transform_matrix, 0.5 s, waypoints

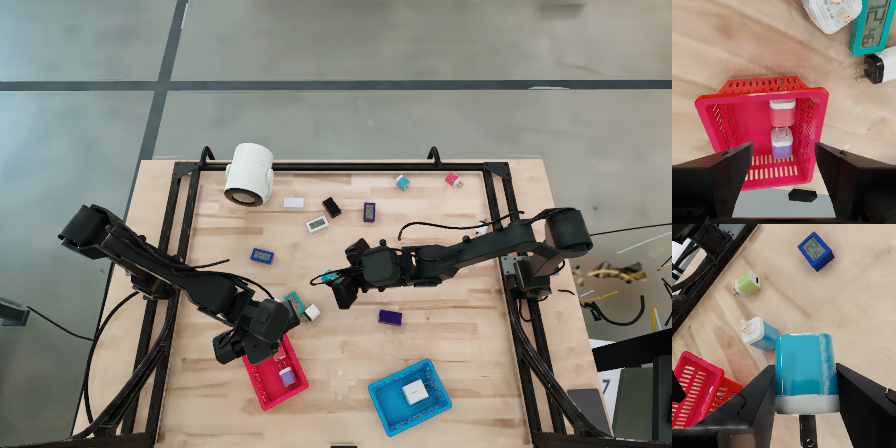R -11 25 123, 11 82 -57, 67 -48 -57, 28. L -152 171 89, -25 -25 -93, 45 -89 12, 53. Camera -292 21 1027, 43 0 -91, 0 -100 0
right matrix: 0.738 0.667 0.105 -0.011 0.317 -0.480 0.818 0.025 0.596 -0.570 -0.566 0.123; gripper: 0.028
left matrix: 0.857 0.448 -0.254 -0.152 0.388 -0.886 -0.253 0.171 -0.338 0.119 -0.934 0.089; gripper: 0.053

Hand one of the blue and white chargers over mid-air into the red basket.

right matrix: 0.767 0.641 0.006 -0.049 0.324 -0.395 0.859 0.056 0.554 -0.657 -0.511 0.133; gripper: 0.000
left matrix: 0.857 0.448 -0.255 -0.152 0.388 -0.886 -0.253 0.171 -0.340 0.118 -0.933 0.089; gripper: 0.054
